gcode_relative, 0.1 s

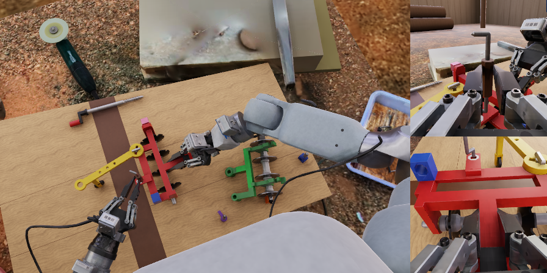R 373 9 204, 0 87 -50, 100 0 0, 18. L 344 97 292, 73 -68 0, -68 -73 1, 12. Camera 101 9 1213, 30 -11 -95, -35 -94 0

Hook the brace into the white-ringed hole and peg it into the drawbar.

T1 G91 G1 X0.0 Y0.0 Z0.0 A0.0 B0.0 C0.0 S0.0
T2 G91 G1 X0.3 Y0.6 Z-1.7 A0.0 B0.0 C0.2 S0.0
